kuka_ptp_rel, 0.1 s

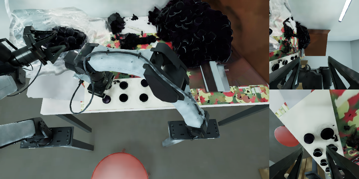R joints 65 125 104 -72 0 0, 179 61 69, -2 -4 -100, 90 -43 0, 59. L joints 11 71 27 44 70 -90, 307 207 245, 50 -86 0, 2 1 100, 73. Camera -103 -55 719, 39 -2 -92, -5 -100 0

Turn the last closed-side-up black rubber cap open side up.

R: PTP_REL {A1 0.49, A2 -0.23, A3 -0.88, A4 0.68, A5 -0.04, A6 0.76}
R: GRIP(60.5)
L: GRIP(73.6)
